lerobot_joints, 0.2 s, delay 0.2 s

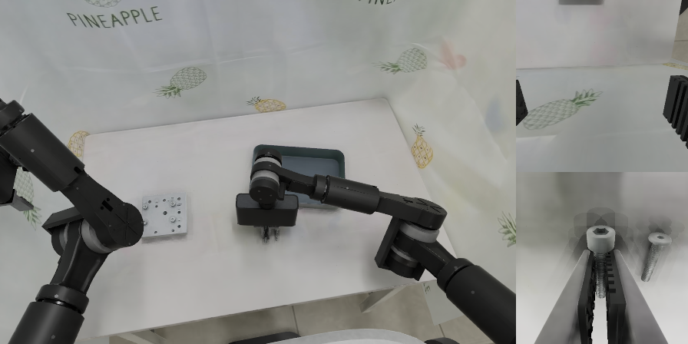R joints 148 -100 20 71 62 -102 -95, 420 -44 19, -18 3 -98, -20 -98 0, 6. L joints 10 108 60 81 -117 143 136, 462 397 349, -1 0 -100, -100 2 1, 80. Camera 73 37 943, 50 -9 -86, -17 -99 0
{"right_j1.pos": 147.6, "right_j2.pos": -99.6, "right_j3.pos": 20.2, "right_j4.pos": 71.2, "right_j5.pos": 61.5, "right_j6.pos": -101.8, "right_j7.pos": -95.4, "right_grip.pos": 8, "left_j1.pos": 9.6, "left_j2.pos": 108.0, "left_j3.pos": 60.0, "left_j4.pos": 81.2, "left_j5.pos": -117.4, "left_j6.pos": 143.2, "left_j7.pos": 135.9, "left_grip.pos": 100}

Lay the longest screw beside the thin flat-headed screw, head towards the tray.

{"right_j1.pos": 147.4, "right_j2.pos": -99.6, "right_j3.pos": 20.1, "right_j4.pos": 71.0, "right_j5.pos": 61.4, "right_j6.pos": -101.6, "right_j7.pos": -95.6, "right_grip.pos": 26, "left_j1.pos": 9.6, "left_j2.pos": 108.0, "left_j3.pos": 60.0, "left_j4.pos": 81.2, "left_j5.pos": -117.4, "left_j6.pos": 143.2, "left_j7.pos": 135.9, "left_grip.pos": 100}
